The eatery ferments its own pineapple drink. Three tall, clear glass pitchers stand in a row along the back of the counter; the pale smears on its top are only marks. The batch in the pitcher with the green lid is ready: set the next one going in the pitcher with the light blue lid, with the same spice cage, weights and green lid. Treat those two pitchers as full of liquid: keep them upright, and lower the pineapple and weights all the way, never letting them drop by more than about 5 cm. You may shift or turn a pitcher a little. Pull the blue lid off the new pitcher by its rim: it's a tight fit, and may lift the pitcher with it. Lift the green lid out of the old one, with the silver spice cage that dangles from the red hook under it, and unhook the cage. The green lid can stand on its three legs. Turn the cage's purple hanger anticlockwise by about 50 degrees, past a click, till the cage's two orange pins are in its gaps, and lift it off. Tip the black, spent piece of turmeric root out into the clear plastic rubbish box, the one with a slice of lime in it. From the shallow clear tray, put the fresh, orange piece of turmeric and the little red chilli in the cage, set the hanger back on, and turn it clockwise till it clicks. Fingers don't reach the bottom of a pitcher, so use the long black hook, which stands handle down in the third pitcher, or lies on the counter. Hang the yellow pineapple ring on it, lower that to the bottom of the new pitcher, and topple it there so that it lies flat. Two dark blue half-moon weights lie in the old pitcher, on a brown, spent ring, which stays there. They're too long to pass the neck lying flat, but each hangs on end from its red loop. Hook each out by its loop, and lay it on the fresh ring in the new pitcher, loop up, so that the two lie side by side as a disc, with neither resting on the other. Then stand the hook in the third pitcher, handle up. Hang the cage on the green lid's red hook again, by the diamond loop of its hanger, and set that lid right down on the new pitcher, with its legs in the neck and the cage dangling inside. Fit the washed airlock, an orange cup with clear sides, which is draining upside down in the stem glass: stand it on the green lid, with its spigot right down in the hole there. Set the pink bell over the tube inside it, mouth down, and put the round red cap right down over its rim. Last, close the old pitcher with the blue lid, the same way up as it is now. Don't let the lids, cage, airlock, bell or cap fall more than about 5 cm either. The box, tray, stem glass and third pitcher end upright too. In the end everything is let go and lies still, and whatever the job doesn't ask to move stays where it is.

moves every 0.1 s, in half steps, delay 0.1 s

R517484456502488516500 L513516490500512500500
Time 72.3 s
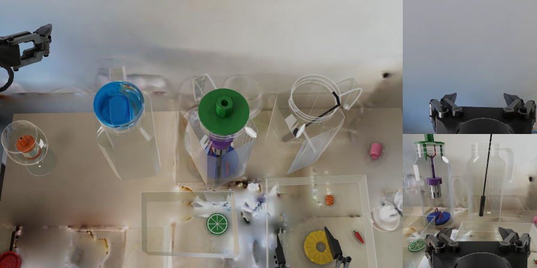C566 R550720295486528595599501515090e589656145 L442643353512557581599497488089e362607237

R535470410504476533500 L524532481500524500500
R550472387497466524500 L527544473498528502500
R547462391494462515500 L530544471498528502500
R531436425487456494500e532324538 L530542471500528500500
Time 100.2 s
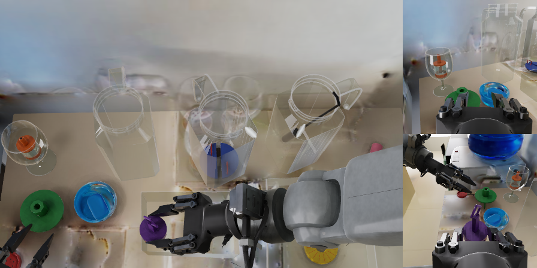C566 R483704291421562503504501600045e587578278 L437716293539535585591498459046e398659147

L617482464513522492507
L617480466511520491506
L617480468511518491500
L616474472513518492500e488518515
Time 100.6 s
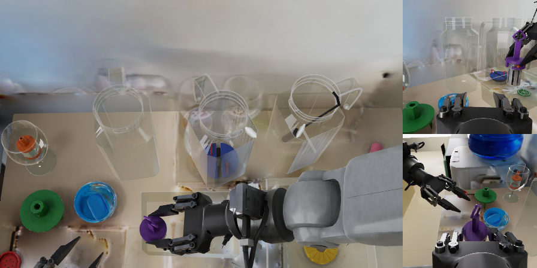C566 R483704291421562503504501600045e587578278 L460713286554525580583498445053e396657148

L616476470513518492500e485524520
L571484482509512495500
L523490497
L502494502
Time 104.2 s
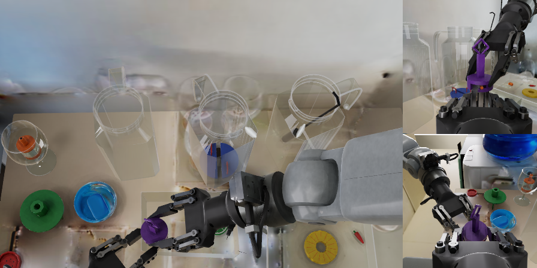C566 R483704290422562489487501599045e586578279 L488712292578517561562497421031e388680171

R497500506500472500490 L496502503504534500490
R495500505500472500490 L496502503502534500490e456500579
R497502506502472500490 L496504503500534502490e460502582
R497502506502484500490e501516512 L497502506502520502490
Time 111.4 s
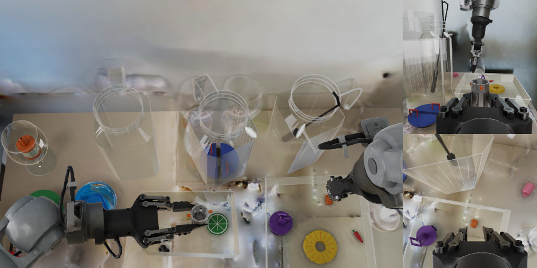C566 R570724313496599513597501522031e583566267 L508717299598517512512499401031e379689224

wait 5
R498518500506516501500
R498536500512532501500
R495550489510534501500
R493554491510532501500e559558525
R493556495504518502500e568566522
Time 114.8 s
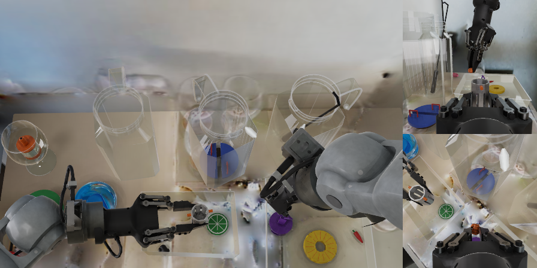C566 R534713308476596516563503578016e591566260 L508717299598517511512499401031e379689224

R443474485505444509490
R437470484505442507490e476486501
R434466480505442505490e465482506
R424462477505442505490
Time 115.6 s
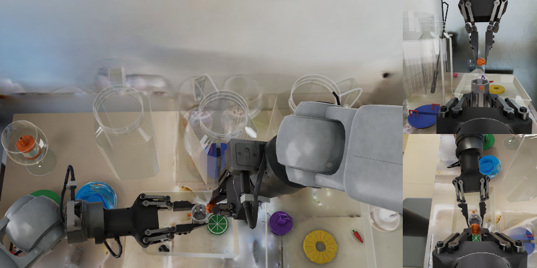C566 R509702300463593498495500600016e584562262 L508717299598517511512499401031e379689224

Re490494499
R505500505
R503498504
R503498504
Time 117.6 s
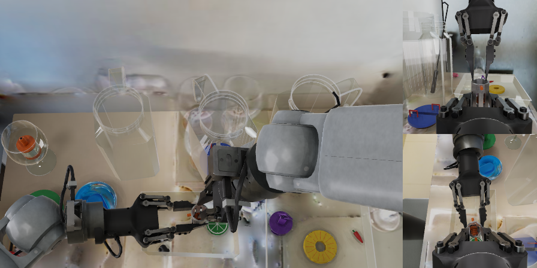C566 R504708300463593498495500600023e578564268 L508717299598517511512499401031e379689224

hold
hold
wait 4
R514466500500504498500
R528432499498506496500
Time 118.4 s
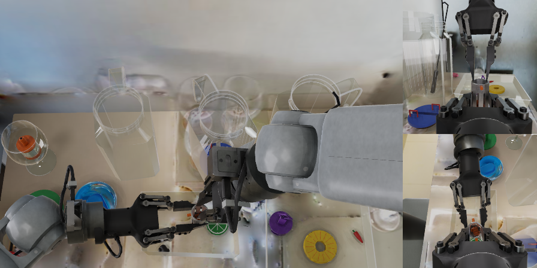C566 R504707299463593497495501600023e578564267 L508717299598517511512499401031e379689224

R566460504501524488500
R600508506502538480500
R620538492497544475500e491480471
R622542495497546475500e482484484
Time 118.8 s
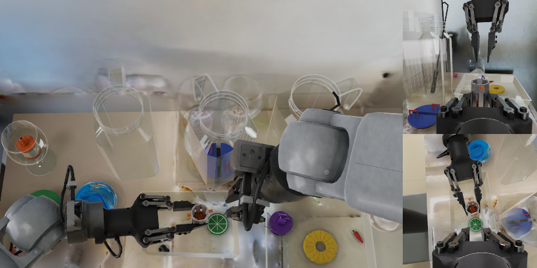C566 R521704299474597504518501598023e581559257 L508717299598517511512499401031e379689224

R626544493497546473500
R624542491495544473500
R624542491495544473500
R624544491495546473500
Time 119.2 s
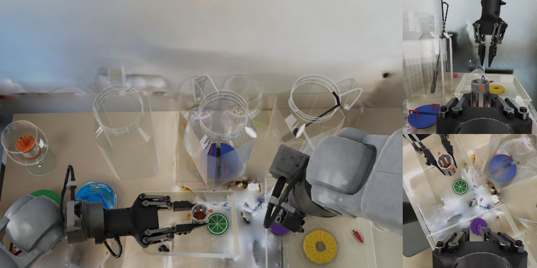C566 R543711299492599507545497589023e579558257 L508717299598517511512499401031e379689224

R624546487495546473500
R624546489495544473500e472516545
R624546489495544473500e472522551
R628544491497546473500
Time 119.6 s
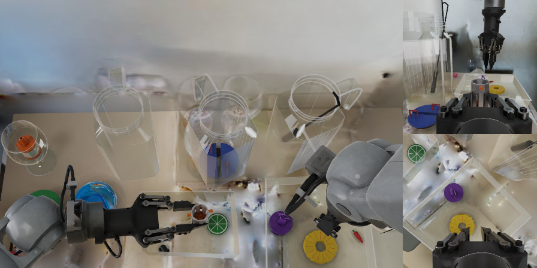C566 R570721298514599503572488568023e575561264 L508717299598517511512499401031e379689224

R578526491498526484500
R529510493497508494500
R504502498
hold
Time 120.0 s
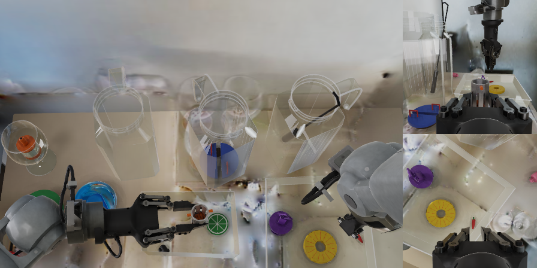C566 R579725297521598500579483559023e574564270 L508717299598517511512499401031e379689224

hold
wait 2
R506536497501502506492
R513572493501506512492
R520576486499506508495
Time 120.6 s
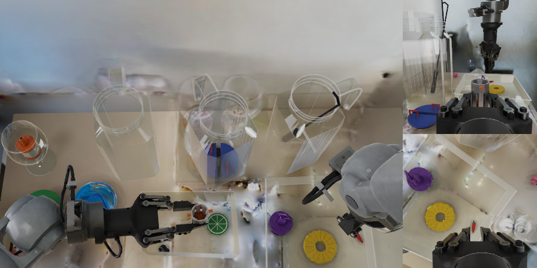C566 R579731298517599501580486558017e576567273 L508717299598517511512499401031e379689224

R517564490
R509536493498502500484
R505514495498502500484
R500502500500500500491
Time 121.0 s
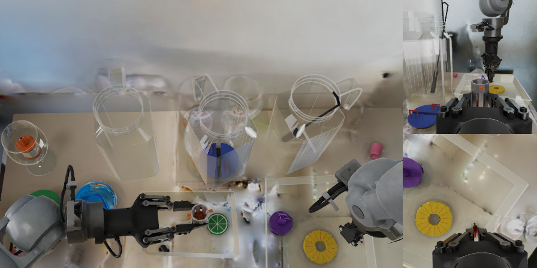C566 R582739296516599500581487557008e580574279 L508717299598517511512499401031e379689224

R500500500500500500494
R500500500500500500494
R500500500500500500494
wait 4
R500464500
R498428500
R475418507503488508494
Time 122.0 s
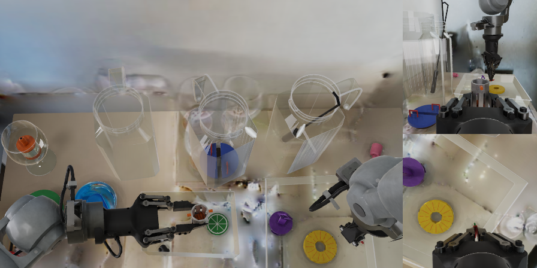C566 R581733295515599499581488557007e580570274 L508717299598517511512499401031e379689224

R452424512506476517494
R424436511507466525494
R402444510506460531494e514466435
R390452509506458533494e516478450
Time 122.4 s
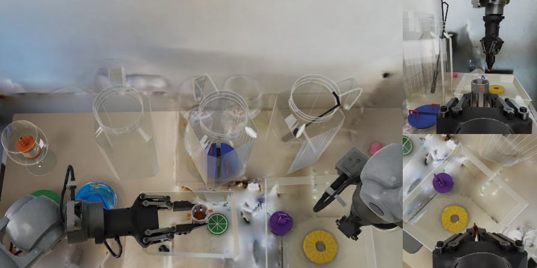C566 R569721297501600503569497572007e581561262 L508717299598517511512499401031e379689224

R392454509506456533494
R390458507506456533494
R392462509508456533494
R396468510506456535494
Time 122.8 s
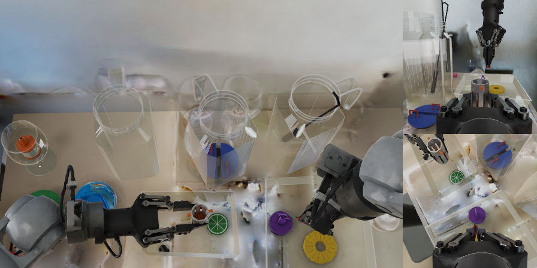C566 R544712298473596503538508592007e587561255 L508717299598517511512499401031e379689224

R400470508506456535494
R408476509506456533494
R413480506504456533494
R421484507504456533494
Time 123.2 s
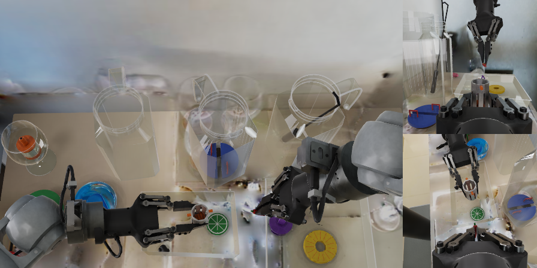C566 R527707300453588496508509599007e592565258 L508717299598517511512499401031e379689224

R427486505506456533494
R431488506506458533494
R431488506504456533494e494552564
R461496503502474518494e489530543
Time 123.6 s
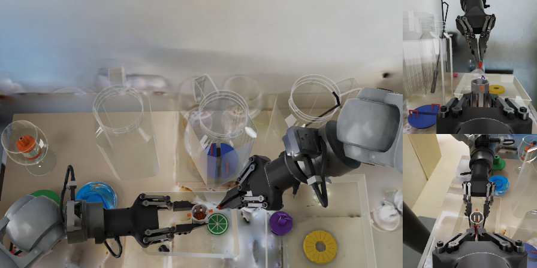C566 R510702301435573479470501595007e595575268 L508717299598517511512499401031e379689224

R490506503500494504494
R500504496
hold
hold
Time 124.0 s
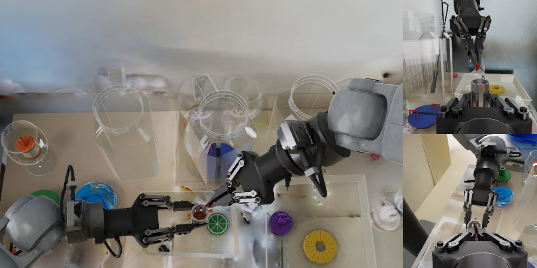C566 R508703301435572477467501595007e594578272 L508717299598517511512499401031e379689224

hold
R485506494500508500494
R471512488500518500494
R472516483498516500494
R480518483498512500494
R489522491
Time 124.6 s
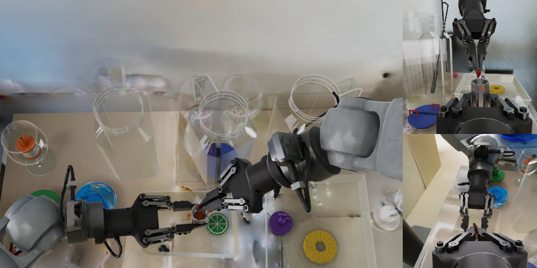C566 R504705300432572484478500597007e594578273 L508717299598517511512499401031e379689224

R497524492
R500516498500498498514
R500506500500498498509
R500500502502500500506
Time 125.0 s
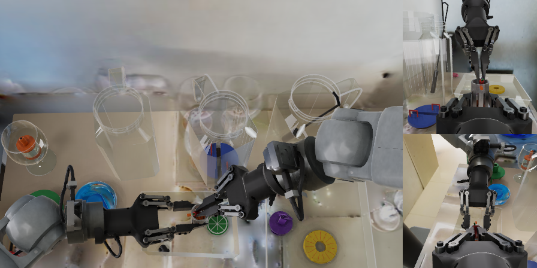C566 R503709299432572485479501598011e593579274 L508717299598517511512499401031e379689224

hold
hold
hold
hold
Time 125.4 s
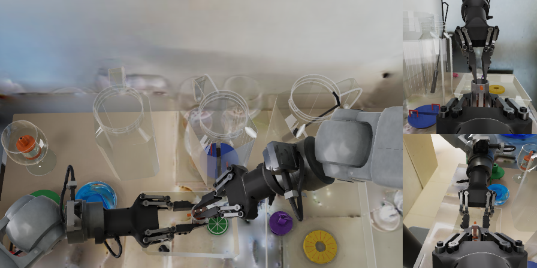C566 R503709299432572486479500598015e594578273 L508717299598517511512499401031e379689224

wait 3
R518478500505500495500
R538456503507502489500
R560496501525502477519
R574550501540504467519
R585568478538494472537
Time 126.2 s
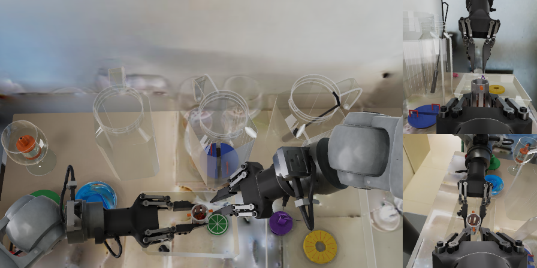C566 R514710301444583501481485597030e594572266 L508717299598517511512499401031e379689224

R588562472536484482527
R602550492507492493522e512510501
R613542502474500499510e512520516
R632540538465510494505
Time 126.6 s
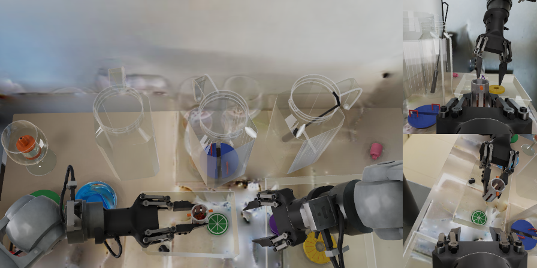C566 R530719297449586504471479593059e594571265 L508717299598517511512499401031e379689224

R632540544457516493500
R579526530474510495500
R532516520495504495500
hold
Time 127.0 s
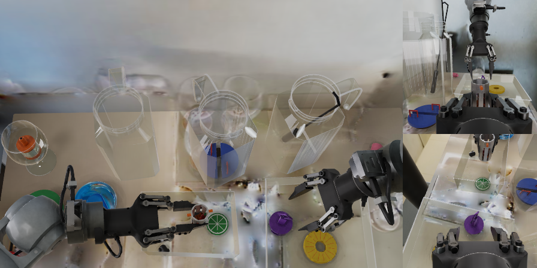C566 R549725303452587489477500597061e595577271 L508717299598517511512499401031e379689224

hold
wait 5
R484532496
R469566492
R466568484
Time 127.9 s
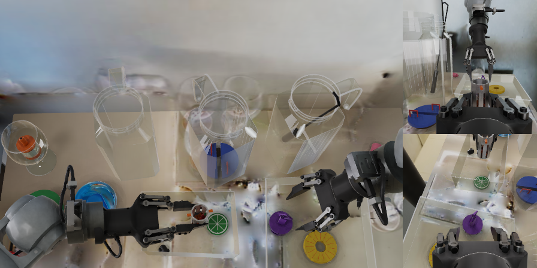C566 R547729303452587490478500598061e594579273 L508717299598517511512499401031e379689224

R472556484
R485528492500498502471
R495510495500498502471
R500502502500500500480
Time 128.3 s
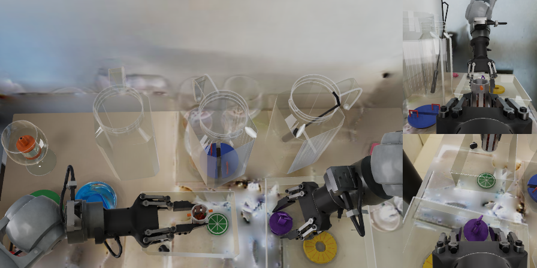C566 R543738301452587488477501597050e593586280 L508717299598517511512499401031e379689224

R500500502500500500488
R500500500500500500488
R500500500500500500488
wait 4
R500464500
R500428500
R487410505
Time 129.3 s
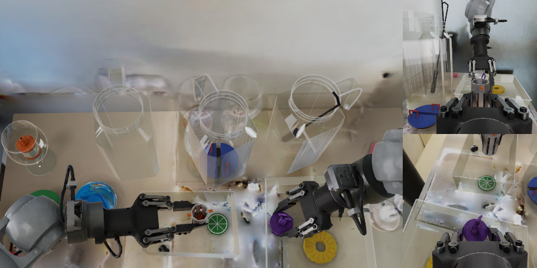C566 R543731300452587487477502597046e593581277 L508717299598517511512499401031e379689224

R473412503504502498490
R442418499504504498490
R414422496
R398424494502502500490
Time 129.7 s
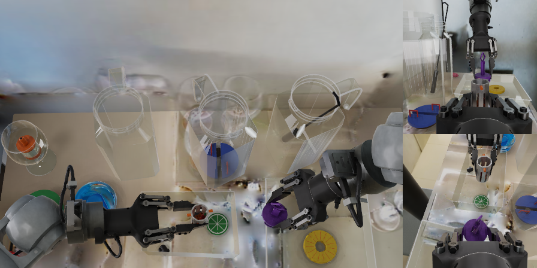C566 R535717301452587490480501598046e589571268 L508717299598517511512499401031e379689224

R398428494502504500490
R396434493502504500490
R392440493502504500490
R412474493500504500490
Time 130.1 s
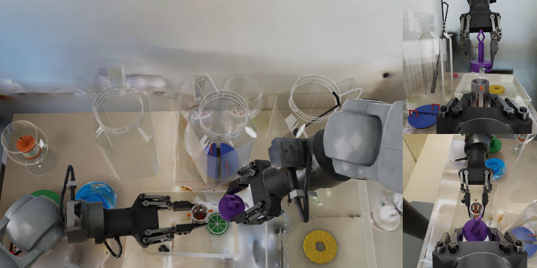C566 R514704300451587492486501599046e581562264 L508717299598517511512499401031e379689224

R434506496500502500490
R468516494
R491508495
hold
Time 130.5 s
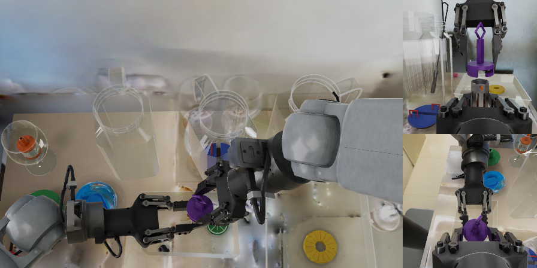C566 R503703299451587493487501599046e575561265 L508717299598517511512499401031e379689224

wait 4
L500494496484500496490
L501488492468500494490
L500488498472500495490
L500488502480500496490
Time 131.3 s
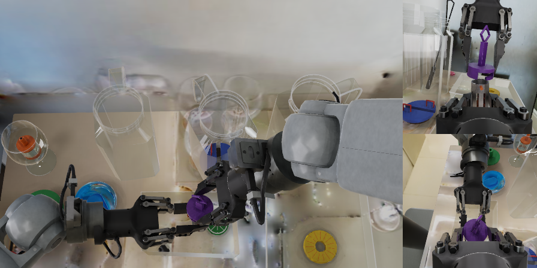C566 R503703299451587493487501599046e575561266 L508715298598515509511484402031e379689224

L500492502490500499490
L498492502
L500492498504500500490
L500494496508500501490
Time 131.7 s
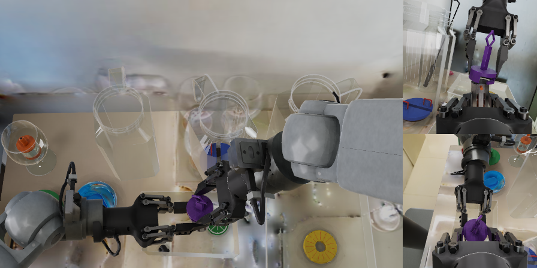C566 R503703299451587493487501599046e575561266 L508713298599515508511478403031e379689224

L500496500518498502490
L498496504526498505490
L498492504524500505490
L497490506520500504490
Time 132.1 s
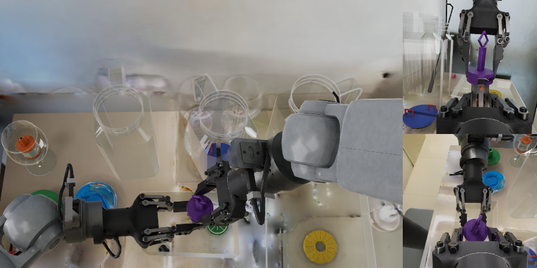C566 R503703299451587493487501599046e575561266 L508713299598516511512491401031e378688224

L500488504512500501490
L500484502
L500486502
L500486502
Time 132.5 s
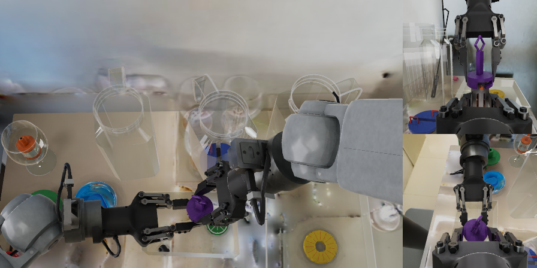C566 R503703299451587493487501599046e575561266 L508711299598516512512498401031e378688224

L500490502
L498494502
hold
hold
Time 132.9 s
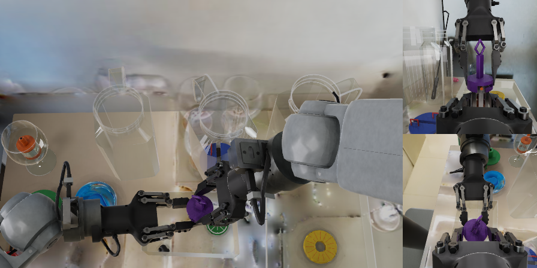C566 R503703299451587493487501599046e575561265 L507710299598516512512499401031e377687222

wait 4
R500500502500512500490 L500498502500486500490
R500500502500524500490 L500500504500470500490
R503500494498528500490 L503500494498468500490
R503500492498528500490e524498483 L501500492498468500490
R503500494498528500490e524500485 L501498494500466500490
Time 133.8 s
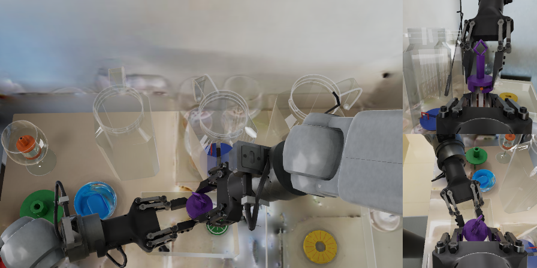C566 R503703300450587502504500600046e576560263 L507710301593517532532499405031e376686215

R501500494498528500490 L501498494500466500490
R500500496500528500490 L500498496500466500490
R502500496500528500490 L500498496498466498490
R503500494500516500490 L503500492498480498490
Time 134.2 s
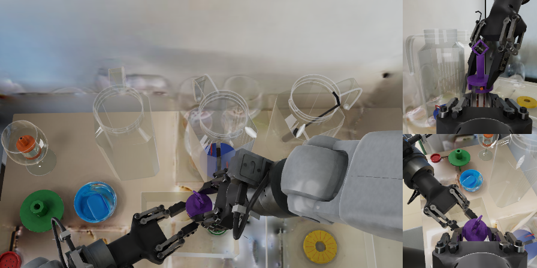C566 R502703301451586512525501597046e579560261 L507710302582517555555499417031e377686206

R503500494 L503500492
hold
hold
hold
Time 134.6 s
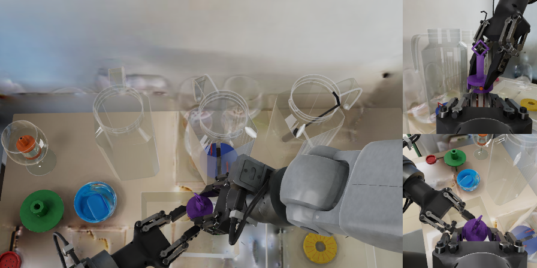C566 R503703300452587514529501596046e579560260 L507710301579517559560499420031e379687202

R500500500500502500517
R500500500500500500517
R498500498500498500514
hold
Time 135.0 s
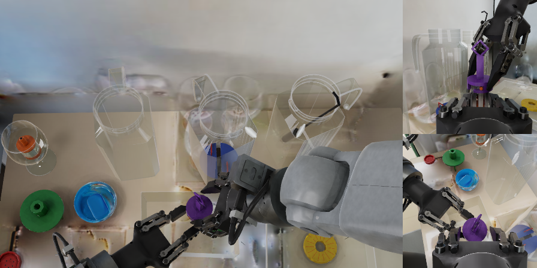C566 R503703300452587514530500595059e579559260 L507710301579517559560499420031e379687202

hold
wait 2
R517468496498502496500
R537436492499504490500
R548416506503512474494 L454508482498488498490
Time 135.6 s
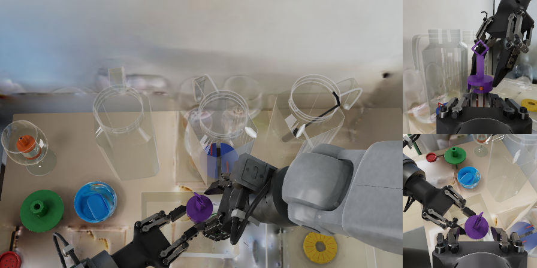C566 R506700299455588513530502595061e578557255 L507710301579517559560499420031e378686201

R551416514503518460494 L407516467498474496490
R549420524508520465490 L387522454498470498490
R552426533511522475493e478476415 L389516454498472500490
R564440536511528491491e515494427 L390526457498472502490
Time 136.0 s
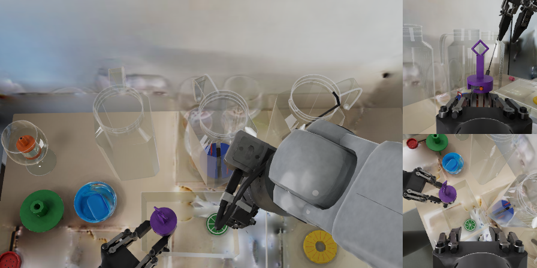C566 R517685300479596518543493590053e572548234 L489712296568514572573497432031e370671193

R561446546515530506494 L392534457500470504490
R575456545516534514492 L412560459497474506490
R577460546518536520494 L432580464493478505490
R579466548519538526492e548518437 L460586479496486503490
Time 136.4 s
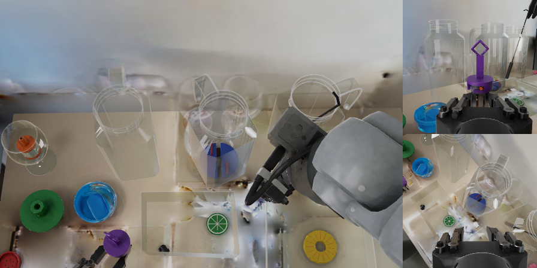C566 R533674310480592534564486575043e579549219 L468721288550515585586499450031e366658187

R579468550518538530494e547522441 L485584490
R585472549518540530492 L494562499
R583472550520540533494 L494544501
R581472548520538535492 L498522502500500500519
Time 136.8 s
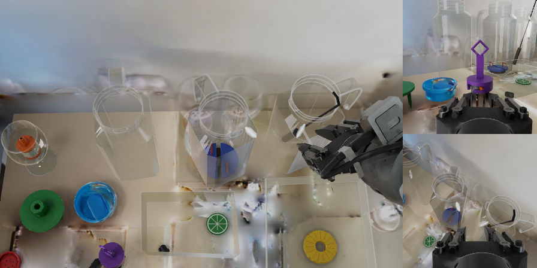C566 R547669320474582551582491556035e588553210 L466732286548516586587499451031e370664183

R581472548520538535494 L498508502500500500519
R549484528512524520500 L498502502500500500515
R517496508503508506500
hold
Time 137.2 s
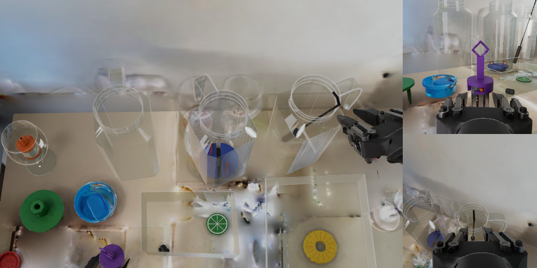C566 R559665327473572564592501538029e597559205 L466734286548516586587498452049e371665182

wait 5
R490522519500500500492
R479544538500500500492
R476552535498498502494
R479544526
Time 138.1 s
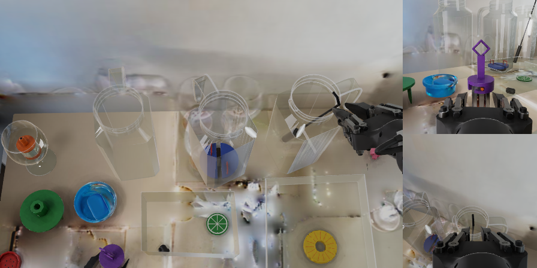C566 R557669332472571565592501538022e599559212 L466734286548516586587498451049e371665183

R490524513498500500479
R496510503498500500479
R498502500500500500488
hold
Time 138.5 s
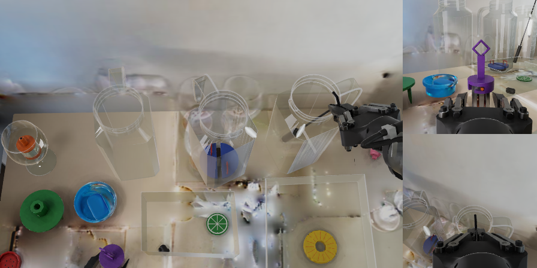C566 R556673334472571565592501539003e601560218 L466734286548516586587498451049e370663183

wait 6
R499458494502498498497 L484492470
R497414488507496495497 L467486440
R495386487511496493497 L474458445
R495382487511494493497 L486430468
